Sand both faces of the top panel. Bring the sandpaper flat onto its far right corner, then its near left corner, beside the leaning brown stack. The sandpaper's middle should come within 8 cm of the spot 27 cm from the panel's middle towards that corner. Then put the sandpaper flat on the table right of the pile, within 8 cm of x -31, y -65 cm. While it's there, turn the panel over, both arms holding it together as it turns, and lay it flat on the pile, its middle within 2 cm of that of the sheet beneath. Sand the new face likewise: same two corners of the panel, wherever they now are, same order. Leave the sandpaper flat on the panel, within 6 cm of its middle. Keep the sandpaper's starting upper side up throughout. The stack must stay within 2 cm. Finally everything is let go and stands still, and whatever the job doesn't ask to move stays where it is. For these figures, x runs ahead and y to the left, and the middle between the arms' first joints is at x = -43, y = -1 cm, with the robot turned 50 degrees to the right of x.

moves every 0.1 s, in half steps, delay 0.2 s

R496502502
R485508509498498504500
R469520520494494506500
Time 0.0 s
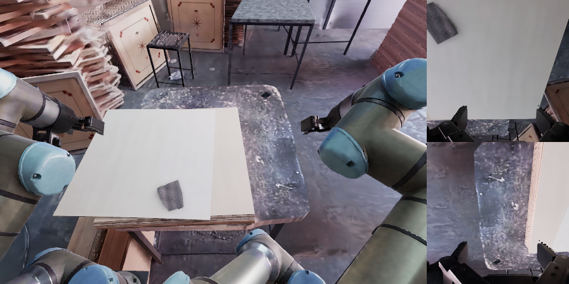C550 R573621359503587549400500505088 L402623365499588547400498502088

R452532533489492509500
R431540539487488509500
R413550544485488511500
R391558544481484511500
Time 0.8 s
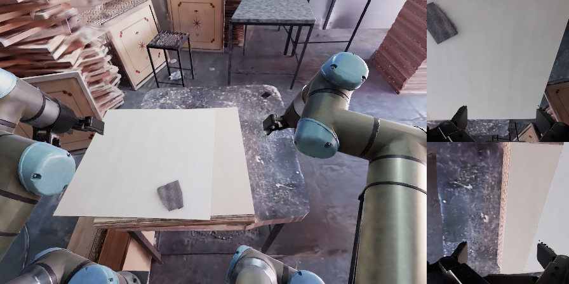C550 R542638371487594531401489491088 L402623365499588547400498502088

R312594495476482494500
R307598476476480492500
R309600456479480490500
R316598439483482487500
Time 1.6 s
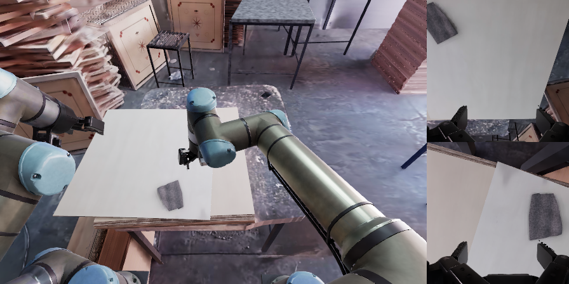C550 R476673358494600503404495471088 L402623365499588547400498502088

R413558426497490490500
R436544441497492492500
R462526465500496494500
R483512485
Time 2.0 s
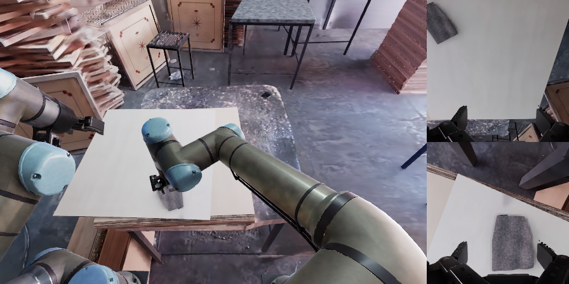C550 R458684344501600500407501464088 L402623365499588547400498502088

R496504498
hold
hold
hold
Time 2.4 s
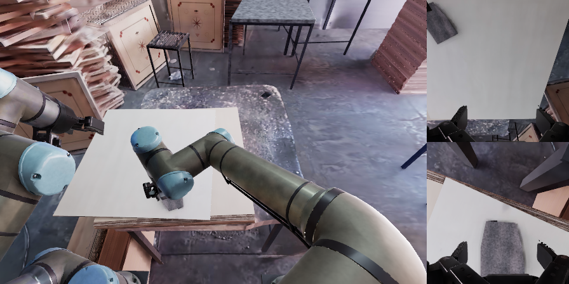C550 R456686342503600501407503463088 L402623365499588547400498502088

hold
R498536502
R496602502
R498628498
R500584496
R500524496
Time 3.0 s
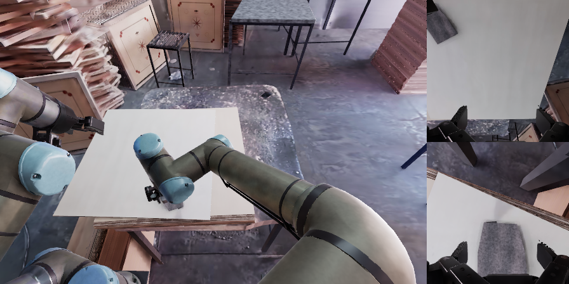C550 R456696343502600501407503463088 L402623365499588547400498502088

hold
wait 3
R502504498492500497500
R502506498484500493500
R500510500480500493500
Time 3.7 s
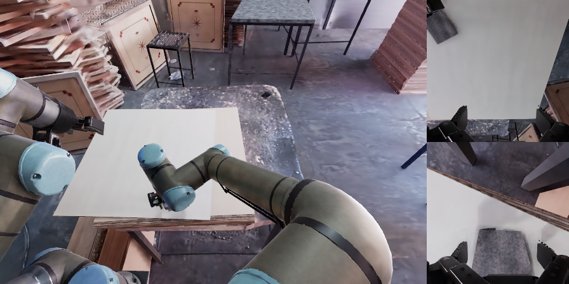C550 R456703342503600500407503463088 L402623365499588547400498502088

R498510500482500493500
R500510500484500495500
R500508502486500495500
R500506502492500497500
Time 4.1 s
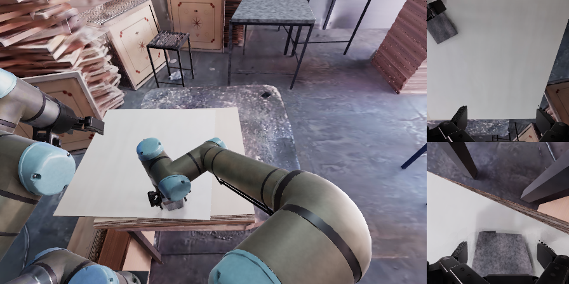C550 R456705342508599488407503463088 L402623365499588547400498502088

R498504502
R500504500
R500506500
R500508500
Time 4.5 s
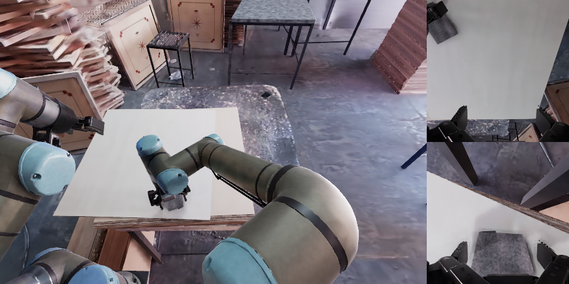C550 R456705342509598485407503463088 L402623365499588547400498502088

R500508502
R500506500
R500506500
R500506500
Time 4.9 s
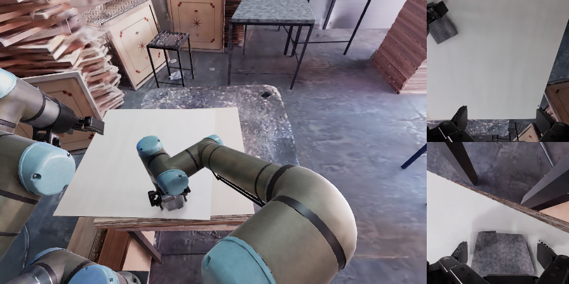C550 R456707342509598485407503463088 L402623365499588547400498502088

R500506500
R500506500
R500506500
R498506502
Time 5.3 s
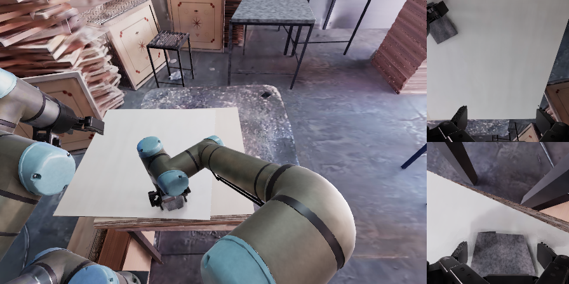C550 R456707342509598485407503463088 L402623365499588547400498502088

R500504500
hold
R500500500500500500491
R498500502500500500491
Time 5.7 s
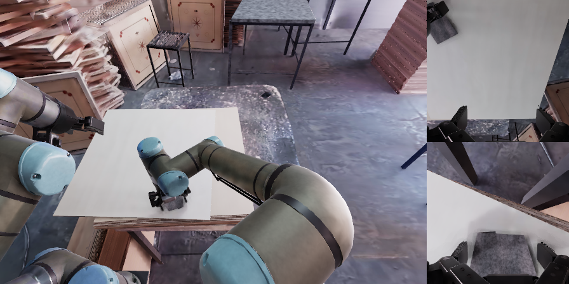C550 R456708342509598485407503463088 L402623365499588547400498502088

R498500502500500500485
R500500500500500500494
R500500500500500500487
R504502500500500498491
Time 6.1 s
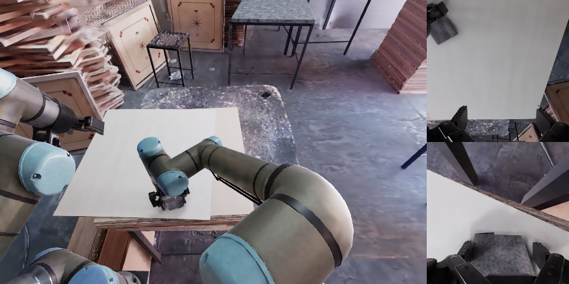C550 R455708342509598485407502463074 L402623365499588547400498502088

R504502500498500498487
R502502500498500498487
R502502498498500500487
R502502498
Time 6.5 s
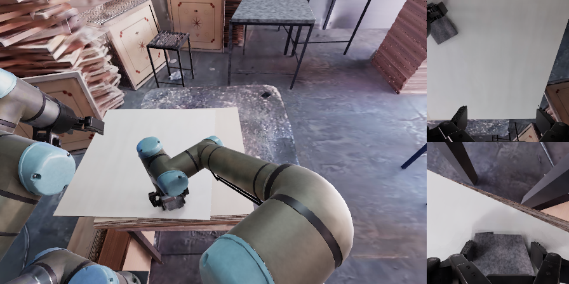C550 R456708342509598484407503463074 L402623365499588547400498502088

R502502500
R502502500
hold
R502500498 L498502500
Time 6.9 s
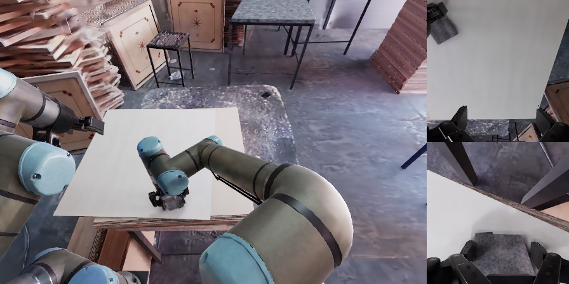C550 R456708342509598484407503463074 L402623365499588547400498502088

R502498500 L496506502500500498500
R502496502 L490512501498502494500
R501494508496500498490 L486516503497502490500
R503494520 L484518503497502490495
R504496528494500498490 L484520505497502490495
R504500532494502500490 L482522505497502490495
